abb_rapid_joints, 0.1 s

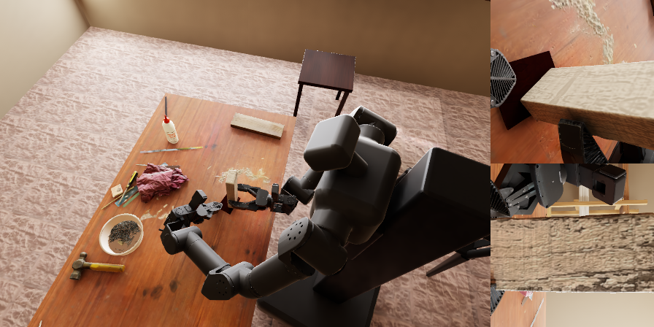R joints -17 -29 81 -98 -17 -19 -57, 385 48 88, 94 35 1, 35 -94 0, 62. L joints -35 29 -36 -64 0 -13 -88, 420 101 18, -27 -74 -61, -94 35 -1, 0. Camera 49 486 1167, 28 -47 -84, -86 -51 -1
T_ROB_R: MoveAbsJ [-17.3,-28.9,81.5,-98.4,-17.1,-18.7,-57.2], vmax, fine, tool0;
T_ROB_R: g_MoveTo 62.4;
T_ROB_L: MoveAbsJ [-34.5,28.6,-35.5,-63.8,-0.3,-13.4,-87.9], vmax, fine, tool0;
T_ROB_L: g_MoveTo 0.0;

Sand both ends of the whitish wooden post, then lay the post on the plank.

T_ROB_R: MoveAbsJ [-17.0,-30.7,81.4,-99.2,-17.6,-19.2,-57.1], vmax, fine, tool0;
T_ROB_R: g_MoveTo 21.6;
T_ROB_L: MoveAbsJ [-34.2,28.8,-35.8,-63.9,-0.8,-12.8,-87.6], vmax, fine, tool0;
